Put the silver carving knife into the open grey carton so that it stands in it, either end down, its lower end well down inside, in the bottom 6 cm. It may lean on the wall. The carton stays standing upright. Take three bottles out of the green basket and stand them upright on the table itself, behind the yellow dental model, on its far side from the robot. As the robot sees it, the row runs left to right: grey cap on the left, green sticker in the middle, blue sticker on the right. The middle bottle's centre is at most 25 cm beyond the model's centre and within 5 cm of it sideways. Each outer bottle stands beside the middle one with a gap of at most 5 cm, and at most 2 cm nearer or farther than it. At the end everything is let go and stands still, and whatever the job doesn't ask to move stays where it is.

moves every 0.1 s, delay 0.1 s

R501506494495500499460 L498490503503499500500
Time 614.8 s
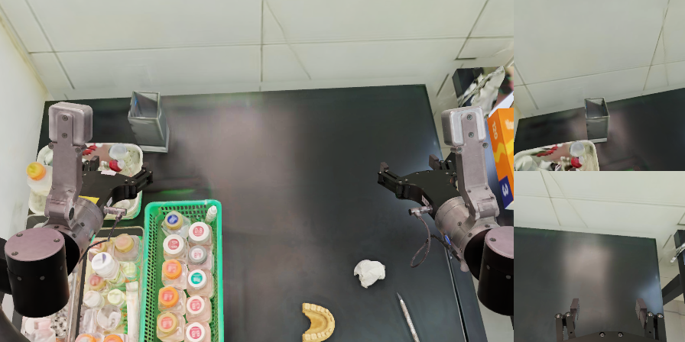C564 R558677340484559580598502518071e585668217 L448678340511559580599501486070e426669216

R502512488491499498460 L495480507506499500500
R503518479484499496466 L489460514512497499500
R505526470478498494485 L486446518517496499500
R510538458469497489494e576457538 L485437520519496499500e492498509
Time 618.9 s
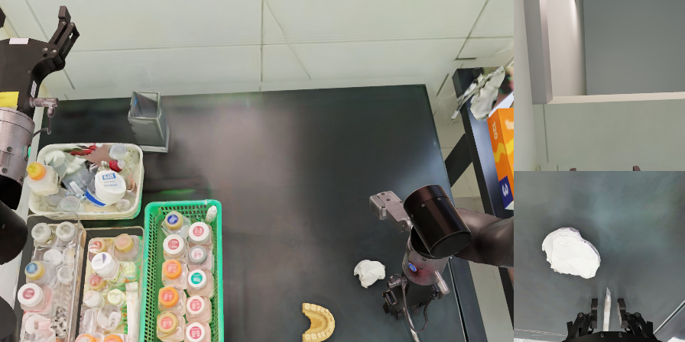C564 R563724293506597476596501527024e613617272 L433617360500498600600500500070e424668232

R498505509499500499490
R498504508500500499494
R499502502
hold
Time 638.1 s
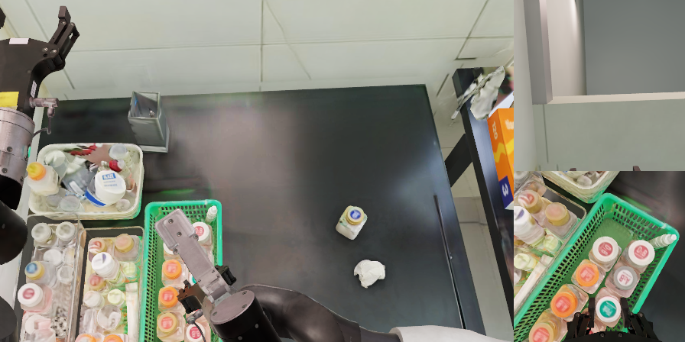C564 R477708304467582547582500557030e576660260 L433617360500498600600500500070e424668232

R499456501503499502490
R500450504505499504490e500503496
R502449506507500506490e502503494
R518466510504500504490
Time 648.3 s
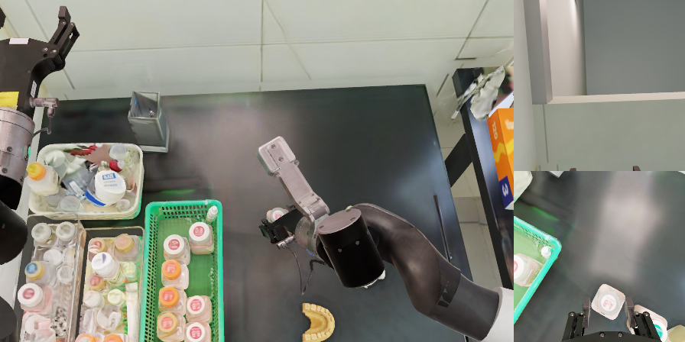C564 R510705330471582548585500552043e600650259 L433617360500498600600500500070e424668232

R532451486
R540460481
R535475483
R524483489e525477490
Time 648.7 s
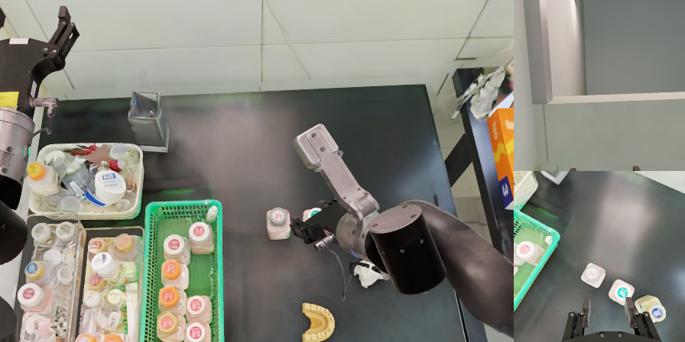C564 R521689324470582549585500552043e610645254 L433617360500498600600500500070e424668232

R511492494e514485497
R504496499
hold
hold
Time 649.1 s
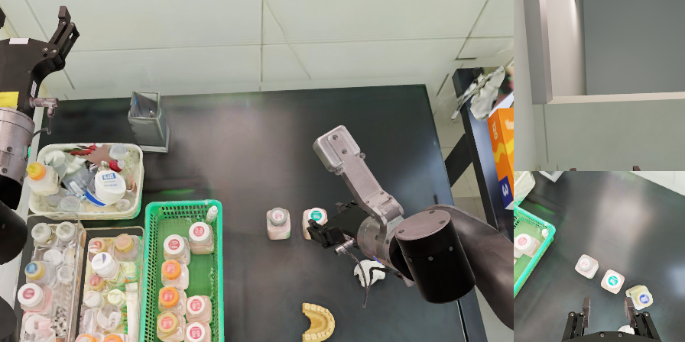C564 R527685321470582549585500552043e616639252 L433617360500498600600500500070e424668232

hold
hold
hold
hold
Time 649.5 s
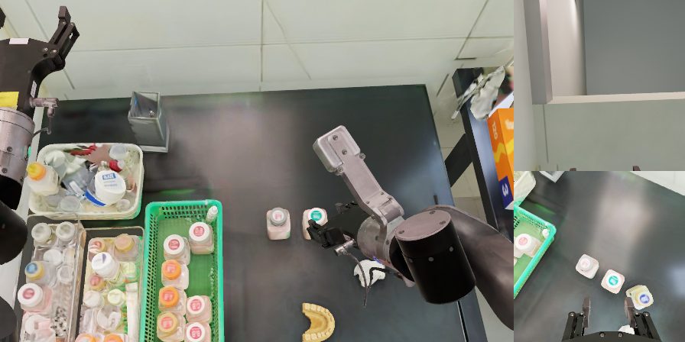C564 R527685321470582549585500552043e616639252 L433617360500498600600500500070e424668232

hold
hold
hold
hold
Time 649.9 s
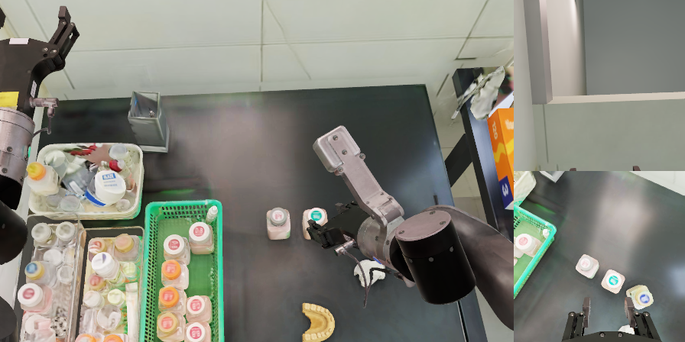C564 R527685321470582549585500552043e616639252 L433617360500498600600500500070e424668232

hold
hold
hold
hold
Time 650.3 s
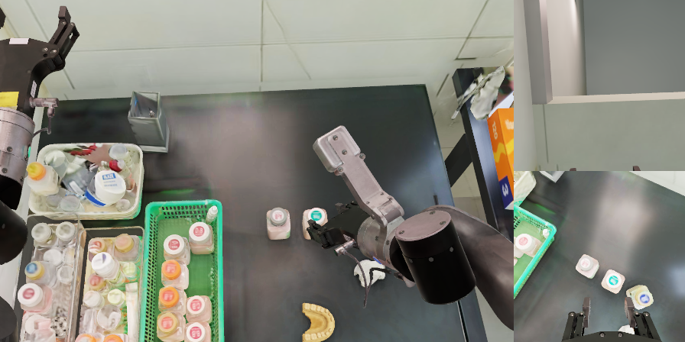C564 R527685321470582549585500552043e616639252 L433617360500498600600500500070e424668232

done
